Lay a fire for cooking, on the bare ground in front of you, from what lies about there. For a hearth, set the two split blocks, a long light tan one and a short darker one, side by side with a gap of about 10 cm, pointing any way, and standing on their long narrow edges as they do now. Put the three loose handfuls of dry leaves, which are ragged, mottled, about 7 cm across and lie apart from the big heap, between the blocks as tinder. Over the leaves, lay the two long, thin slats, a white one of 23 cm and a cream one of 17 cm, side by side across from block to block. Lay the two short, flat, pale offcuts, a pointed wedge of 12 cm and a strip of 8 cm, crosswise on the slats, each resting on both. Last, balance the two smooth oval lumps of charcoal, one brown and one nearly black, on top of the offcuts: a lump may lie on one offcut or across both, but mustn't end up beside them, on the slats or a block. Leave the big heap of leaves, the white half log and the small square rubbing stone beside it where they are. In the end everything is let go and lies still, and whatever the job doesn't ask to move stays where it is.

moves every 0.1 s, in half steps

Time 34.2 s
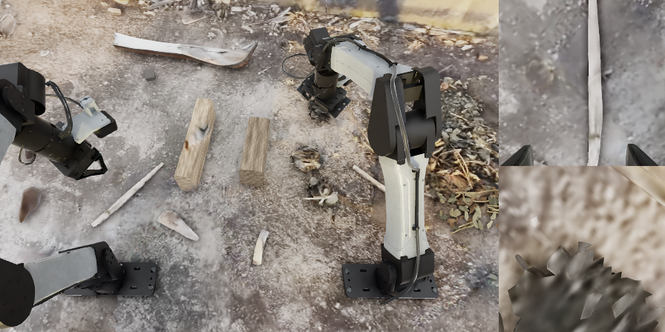C562 R550676388515597517571502429087 L415640324515597517576500435047

R501538492492500494490
R500520494495500497490
R502518496497500500490
R500518494496500501490
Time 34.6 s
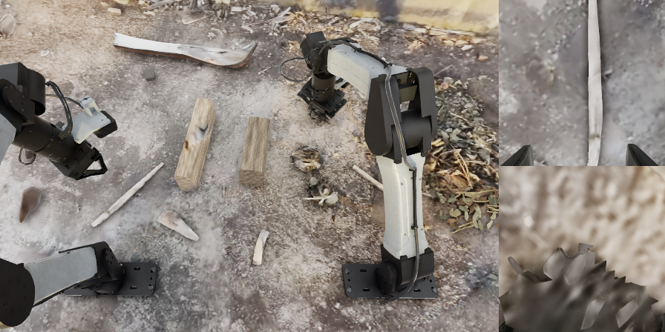C562 R550678388517597517571500429073 L415640324515597517576500435047

R502518493496500501490
R501518492496500501490
R501518492494500502490
R501518492494500502490
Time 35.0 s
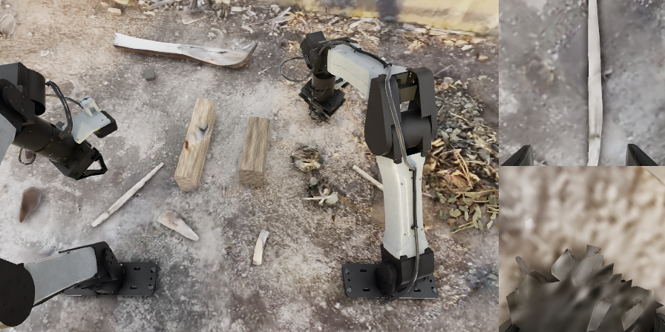C562 R550678389518597518571500429066 L415640324515597517576500435047

R501518492494500502495
R499518490494500502495
R499494490494498502495
R499472490494498502505
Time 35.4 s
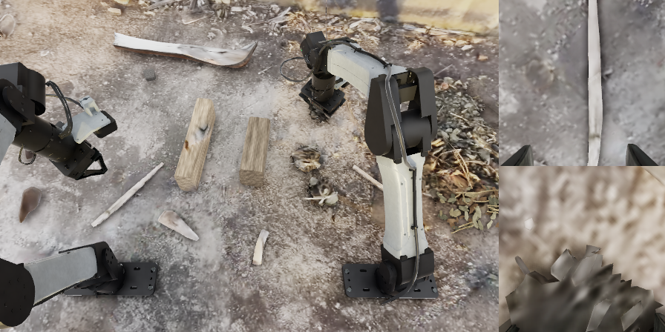C562 R550678389518597518571500429066 L415640324515597517576500435047

R490434488490474503500
R480396488487448503500
R448372479487414506500
R422366461484390506500
